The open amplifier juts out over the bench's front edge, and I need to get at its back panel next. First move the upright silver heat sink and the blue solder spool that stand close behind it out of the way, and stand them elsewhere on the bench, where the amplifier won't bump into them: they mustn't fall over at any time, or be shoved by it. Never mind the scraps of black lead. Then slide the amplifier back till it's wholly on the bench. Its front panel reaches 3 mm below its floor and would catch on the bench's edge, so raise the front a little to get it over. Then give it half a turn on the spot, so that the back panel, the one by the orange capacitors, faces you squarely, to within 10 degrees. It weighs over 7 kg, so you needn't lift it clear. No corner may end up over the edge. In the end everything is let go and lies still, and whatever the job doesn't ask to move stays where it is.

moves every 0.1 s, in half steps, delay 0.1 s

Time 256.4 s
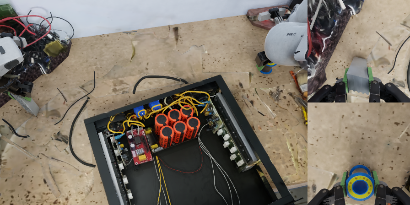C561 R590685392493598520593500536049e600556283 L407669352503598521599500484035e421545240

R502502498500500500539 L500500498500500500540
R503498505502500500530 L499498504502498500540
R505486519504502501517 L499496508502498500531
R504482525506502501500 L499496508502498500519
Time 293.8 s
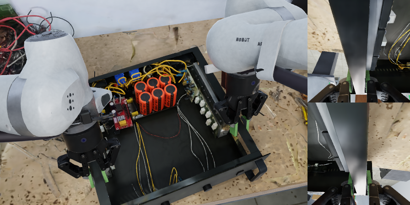C561 R553663323510587453593508535026e586538263 L468662291513589457593504537025e438532224

R497500558 L496500566
R497500558 L496502566
R499500559 L498502566
R499500559 L498502566
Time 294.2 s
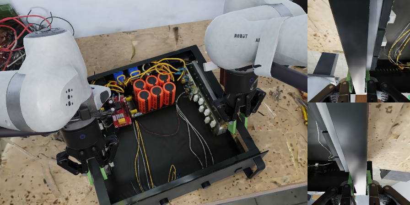C561 R552663325510587452593508535026e586538265 L467662292513589456593504537025e437533226

R501500559 L499502567
R501500559 L499502567
R501502559 L499502569506500499490
R501502559 L499502569506500499490
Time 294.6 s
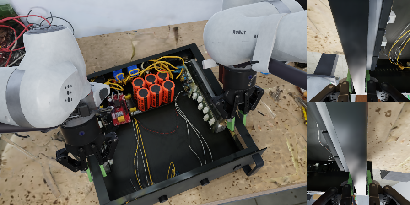C561 R551663326510587452593509534026e586539266 L467662294513589456593505537025e437534227

R503502559 L499502569506500499490
R503502557 L501502569506500499490
R503502557 L501502569506500499490
R505502558 L501502569506500499490
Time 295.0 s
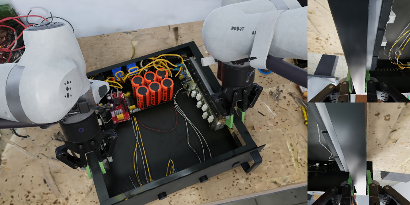C561 R551663328509587452594509534026e585540267 L466662296513589456593505537025e437534228

R505502558 L501502569506500499490
R505502558 L501502571506500499490
R505504558 L501502571506500499490
R505504558 L503504571506500499490
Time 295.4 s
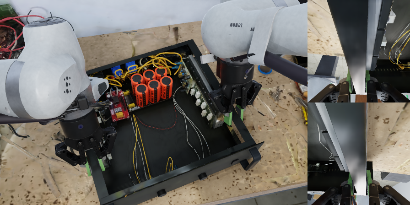C561 R550662330509587452594509534026e585541268 L466661297513589456593505537025e437535229

R507504558 L503504571508500499490
R507504558 L503504571508500499490
R510504550 L506504564508500499490
R511504542 L507504556508500499490
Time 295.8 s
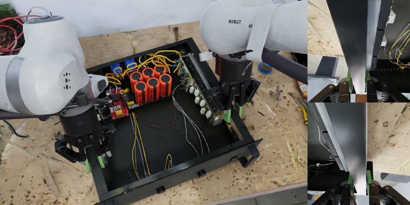C561 R550662332509587452594509534026e585542269 L465661299513589456593505537025e436536230

R515504535 L510502550508500499490
R515504531 L511502546508500499490
R518504527 L513502543508500499490
R519504523 L514504539508500499490
R519504523 L514504539508500499490
R519504523 L514502539508500499490
R519504523 L514504539508500499490
R519504523 L514504539508500499490
R519504523 L514504539508500499490
R519504523 L514504539508500499490
R519504523 L514504539508500499490
R519504523 L514504539508500499490
R519504523 L514504539508500499490
R519504523 L514504539508500499490
R519504523 L514502539508500499490
R519504523 L514504539508500499490
R519504523 L514504539508500499490
R500500500500500500490 L500500500500500500490
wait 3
R500502498 L500502498
R500506498 L500506498
R501508496 L501508496
R501512496 L501512496
R503514496 L501514496
R503514494 L503514494
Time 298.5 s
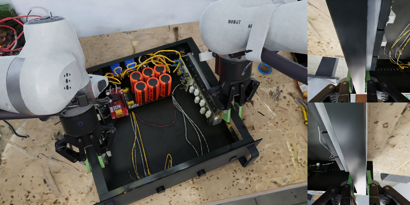C561 R550663332509588452593509534026e585543270 L465662299513589456593505537025e436536231

R503514494 L503514494
R503516496 L503516494
R503516494 L503516494
R503516494 L503516494
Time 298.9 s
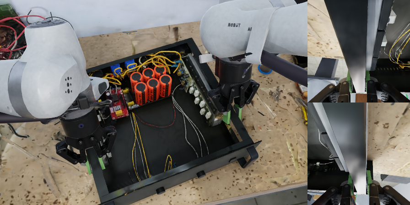C561 R550664332508588453593510534026e585543270 L465663299513589456593505537025e437536231

R503518494 L503518494
R503520494 L503520494
R503524492 L503524492
R503526492 L504526490
R503526492 L504526490
R503526492 L504526490
R503526492 L504526490
R503526492 L504526490
R503526492 L503526492
R503526492 L503526492
R503526492 L503526492
R503526492 L503526492
R503526492 L503526492
R503526492 L503526492
R503526492 L503526492
R503526492 L503526492
R503526492 L503526492
R503526492500500500540 L503526492498500500540
R503526492500500500540 L503526492498500500540
R503526492500500500540 L503526492498500500540
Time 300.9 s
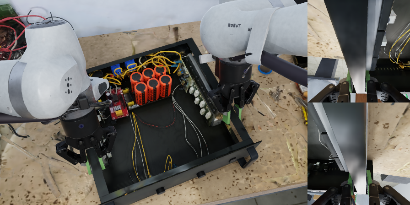C561 R549664332508588453593510534031e585543270 L465664299513589456593505537029e437536231

R510528489498500498530 L504522490498500500531
R518534487497500495517 L503514494498500500520
R520534487 L502506498498500500507
R518530491
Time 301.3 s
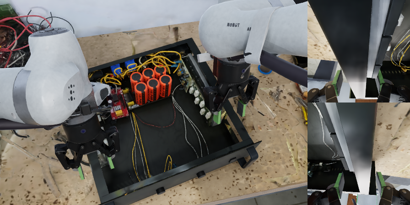C561 R548664331507588453593511534065e585542269 L466667297513589456593505537065e437537232

R514522498 L499494504
R512512504 L499494504
R509504508 L499494504
R507498507 L502494502
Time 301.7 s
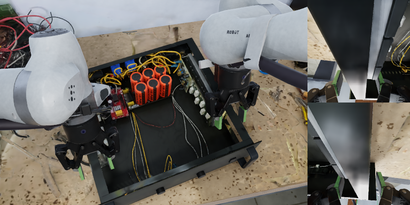C561 R550668330507587452594510533065e585543270 L466667297513589456593505537065e437537232

R505496507 L502496500
R501496506 L500496500
R499468506 L500472500
R497444506 L498448500
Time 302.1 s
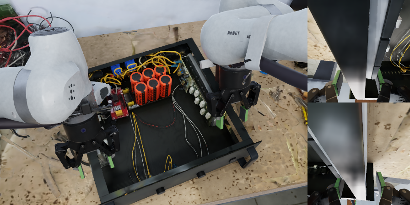C561 R550668330508588452594510534065e585543270 L466667298513589456593505537065e437537232

R497414506 L498420502
R496394501502498500500 L496400501502500500500
R491402509516498503500 L486408526515500504500
R485418516529498507500 L478424547527498506500
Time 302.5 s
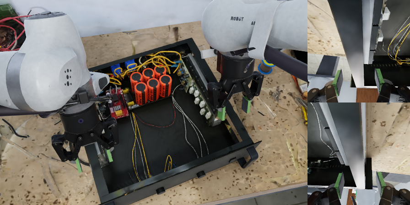C561 R550659333509588454594509534065e585541268 L466658300512589456593505536065e437535229

R487448506525500506500 L478452537523498506500
R489472502531500507500 L470478550531498509500
R489490502534500505500 L466498561535500512500
R492498497530500505500 L470506550530500513500
